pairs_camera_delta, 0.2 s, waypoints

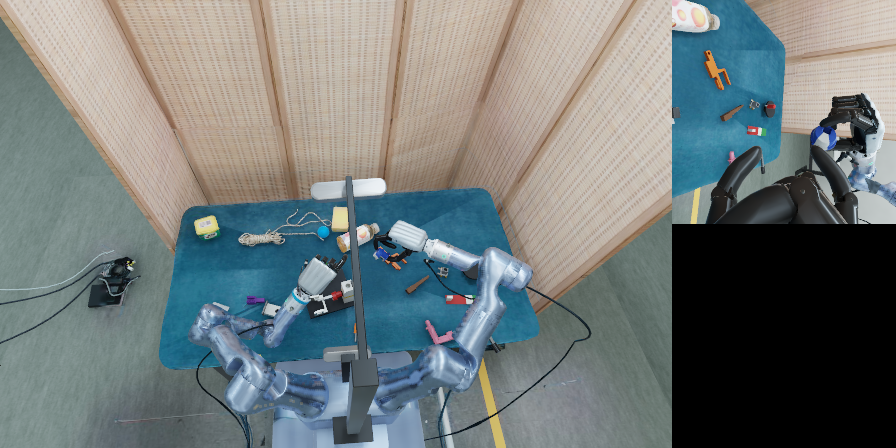R 141 88 1169, -70 68 21, -71 -70 -9, 35, tips -33 97 114, -52 123 135, -52 87 95, -55 85 65, -70 83 53. L 14 112 1155, 78 -17 61, 43 -56 -71, 43, tips 23 97 121, 45 128 140, 38 76 82, 48 74 63, 62 70 51. Camera 1406, -1 -54 -84

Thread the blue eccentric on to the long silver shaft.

R: position x=+6 y=-5 z=-1 rotation rx=+0.3 ry=+0.2 rz=+0.6 grip=-35 thumb thumb_x=+0 thumb_y=+0 thumb_z=+0 index index_x=+0 index_y=+0 index_z=+0 | L: position x=+33 y=-11 z=-9 rotation rx=+3.0 ry=+0.9 rz=+3.5 grip=+7 thumb thumb_x=+0 thumb_y=+0 thumb_z=-1 index index_x=+0 index_y=+0 index_z=+0 little little_x=+0 little_y=+0 little_z=+0
